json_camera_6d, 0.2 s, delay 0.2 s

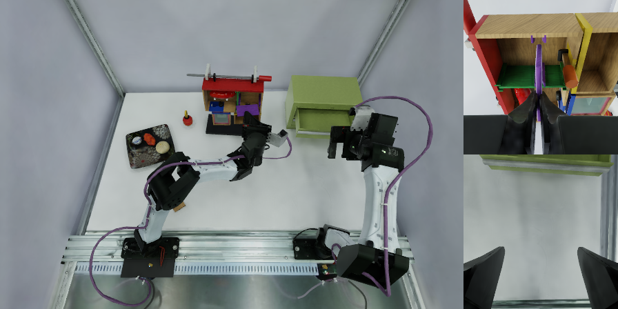R 369 -18 827, 2 -24 97, 100 0 -2, 90. L 62 -144 925, 14 -85 51, 0 52 85, 5. Camera 951, -1 -51 -86
{"right": {"position": [0.369, -0.018, 0.827], "rotation": [-0.006, -0.970, -0.245, 1.000, -0.001, -0.020], "gripper": 0.090}, "left": {"position": [0.062, -0.144, 0.925], "rotation": [0.991, 0.115, -0.075, 0.004, 0.520, 0.854], "gripper": 0.005}}

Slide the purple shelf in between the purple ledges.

{"right": {"position": [0.369, -0.018, 0.827], "rotation": [-0.006, -0.969, -0.245, 1.000, -0.001, -0.020], "gripper": 0.090}, "left": {"position": [0.068, -0.145, 0.925], "rotation": [0.987, 0.137, -0.085, 0.001, 0.521, 0.853], "gripper": 0.000}}
